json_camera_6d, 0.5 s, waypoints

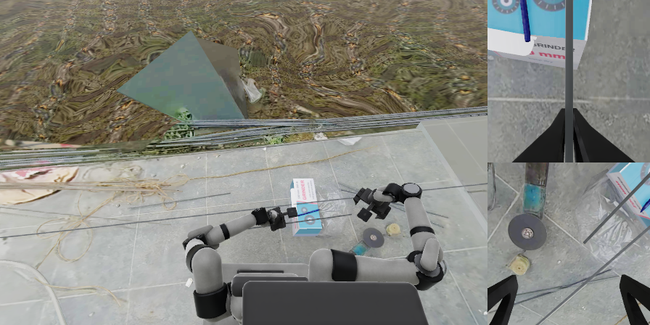R 530 203 1138, 1 57 82, -73 -55 40, 89. L 195 300 1301, 53 42 74, 13 82 -56, 7. Camera 1405, -2 -57 -82
{"right": {"position": [0.530, 0.203, 1.138], "rotation": [-0.680, 0.603, -0.416, -0.733, -0.554, 0.395], "gripper": 0.089}, "left": {"position": [0.195, 0.300, 1.301], "rotation": [0.839, -0.395, -0.374, 0.133, 0.816, -0.563], "gripper": 0.007}}

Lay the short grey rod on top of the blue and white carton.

{"right": {"position": [0.530, 0.203, 1.138], "rotation": [-0.681, 0.603, -0.416, -0.732, -0.554, 0.396], "gripper": 0.089}, "left": {"position": [0.268, 0.287, 1.311], "rotation": [0.842, -0.365, -0.398, 0.095, 0.825, -0.557], "gripper": 0.000}}
